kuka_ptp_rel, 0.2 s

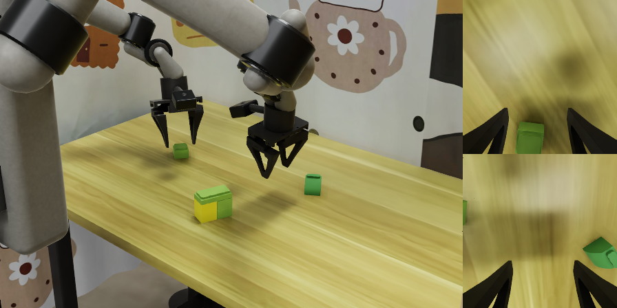R joints -46 42 -62 -100 -8 47 -56, 458 -152 77, 7 9 -99, 99 -11 6, 55. L joints -58 27 -75 -60 -3 -16 -61, 467 102 58, -17 -26 -95, -82 57 -1, 54. Camera -566 -865 685, 71 57 -42, 63 -78 0

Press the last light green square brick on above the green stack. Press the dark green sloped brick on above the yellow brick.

R: PTP_REL {A1 1.76, A2 -2.30, A3 3.90, A4 2.30, A5 2.61, A6 5.80, A7 1.96}
R: GRIP(56.1)
L: PTP_REL {A1 -2.59, A2 -0.60, A3 -2.55, A4 -0.43, A5 -4.37, A6 3.42, A7 0.86}
L: GRIP(55.3)
